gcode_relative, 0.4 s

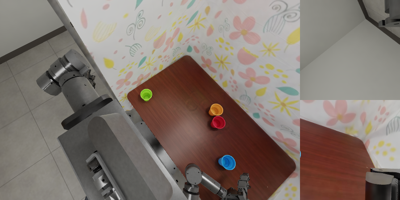R 360 -428 190, 92 2 -39, 10 96 28, 124, tips -60 -28 152, -103 -169 146, -79 -190 142, -5 -90 64. L 53 844 -111, 60 63 50, 24 45 -86, 128, tips -62 47 147, -94 190 127, -73 218 120, -11 105 32. Camera 77 -11 968, 20 27 -94, 80 -60 0

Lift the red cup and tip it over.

T2 G91 G1 X-16.8 Y-148.7 Z8.5 A9.0 B14.5 C-31.3 S128.3
T2 M100 (index) 0.6 -0.9 0.3
T2 M100 (middle) 0.6 -0.9 0.5
